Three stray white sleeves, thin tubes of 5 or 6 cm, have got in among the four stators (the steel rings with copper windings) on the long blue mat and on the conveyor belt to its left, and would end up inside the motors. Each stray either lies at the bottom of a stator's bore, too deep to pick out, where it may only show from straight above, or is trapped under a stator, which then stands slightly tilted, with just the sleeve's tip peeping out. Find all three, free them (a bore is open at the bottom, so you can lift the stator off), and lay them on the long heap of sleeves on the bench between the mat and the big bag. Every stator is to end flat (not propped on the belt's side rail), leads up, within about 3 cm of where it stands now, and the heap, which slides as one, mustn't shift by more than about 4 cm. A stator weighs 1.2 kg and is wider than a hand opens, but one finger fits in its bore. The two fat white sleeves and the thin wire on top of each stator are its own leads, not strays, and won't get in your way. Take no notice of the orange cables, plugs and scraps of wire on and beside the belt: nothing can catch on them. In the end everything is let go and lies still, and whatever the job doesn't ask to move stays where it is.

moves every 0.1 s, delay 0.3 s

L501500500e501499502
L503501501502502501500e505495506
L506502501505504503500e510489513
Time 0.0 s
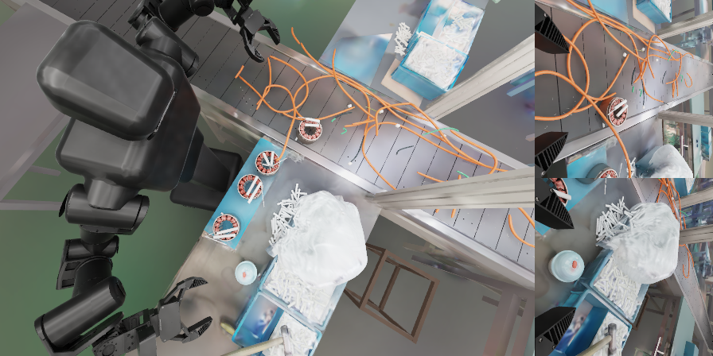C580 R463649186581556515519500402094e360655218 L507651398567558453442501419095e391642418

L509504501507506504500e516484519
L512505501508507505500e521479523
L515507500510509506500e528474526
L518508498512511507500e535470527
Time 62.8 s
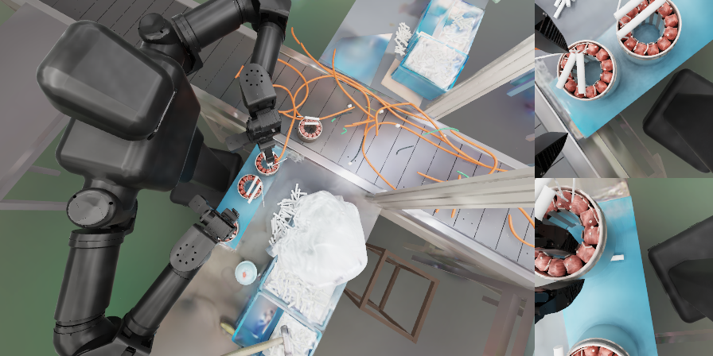C580 R464694240500600500562500578030e409612176 L497680312500600500463500593095e497606397

R500500496e497499500
R498501484e485494499
R494503468499501499490e469489500
R488503456e457485502
R480502450e451482506
R474501450e450481510
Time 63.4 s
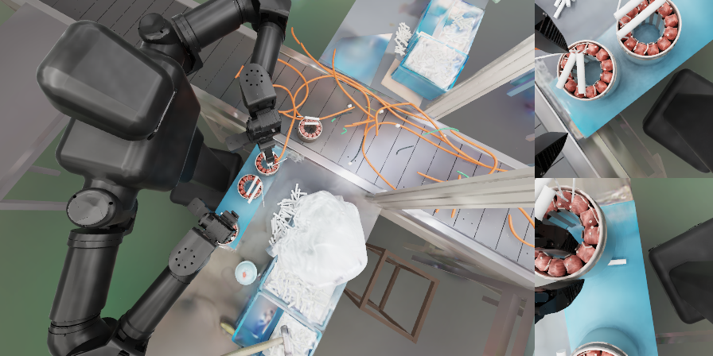C580 R463694235501600500562499579030e403609176 L497680312500600500463500593095e497606397

R471499455e454482512
R473498465500501501490e464486512
R481499478e478492508
R493500490e492497503
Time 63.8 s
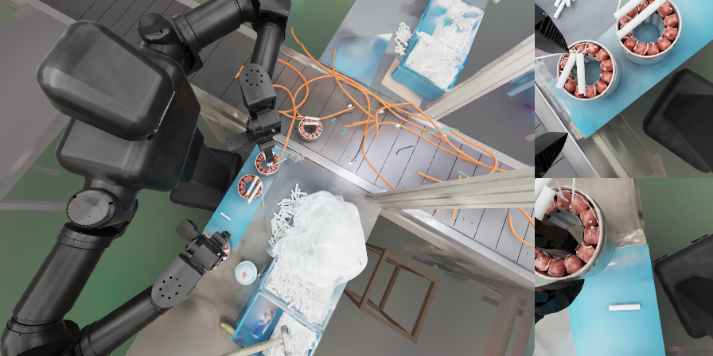C580 R453694216501600500562499579030e386603178 L497680312500600500463500593095e497606397

R498500498
hold
hold
hold
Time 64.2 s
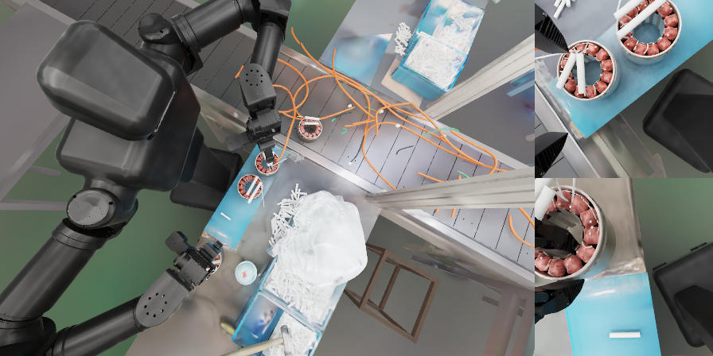C580 R448694211501600500562500578030e378600181 L497680312500600500463500593095e497606397

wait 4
R500506499
R500512499
R500516500
R500516501
R499513501
R499509500
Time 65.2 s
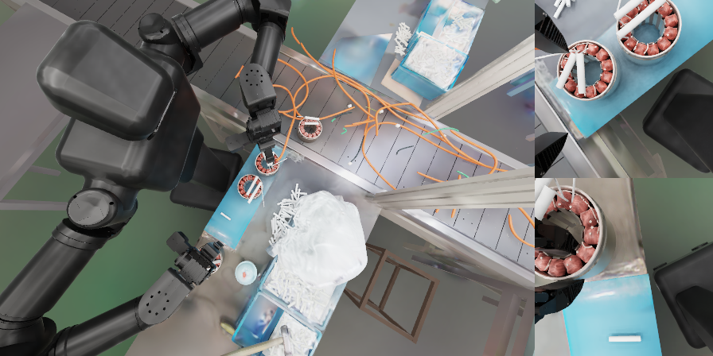C580 R448697210501600500562500578030e379600180 L497680312500600500463500593095e497606397

R500506500
R500504500500500501514
R500503500500500501512
R499502501500500500510
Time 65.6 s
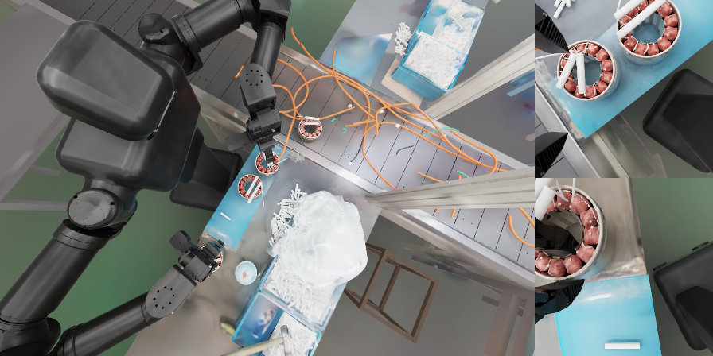C580 R448701210501600500562500578030e381601180 L497680312500600500463500593095e497606397

R499502500
R498502501
R498502501
hold
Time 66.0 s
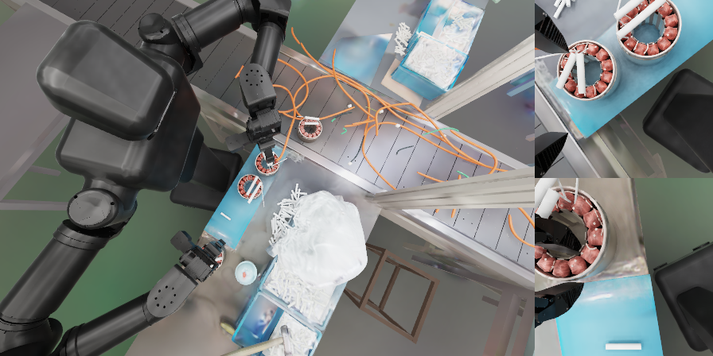C580 R449701210501600500562500579040e381601180 L497680312500600500463500593095e497606397

R499495500500500501510
R500488500500500500510
R501484500500500500508
R501484500
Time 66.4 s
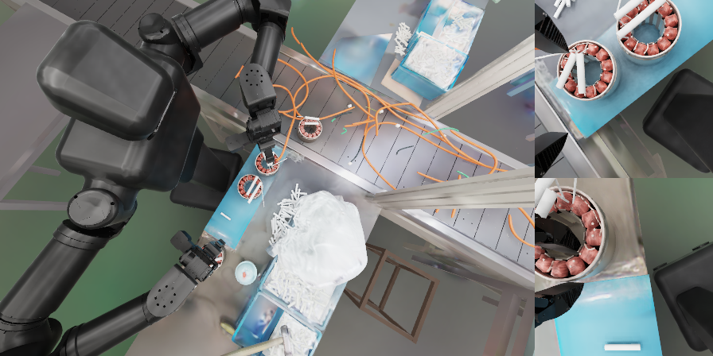C580 R448701211500600500562500578042e381601180 L497680312500600500463500593095e497606397

R501484500
R501485499
R501486500
R501485500
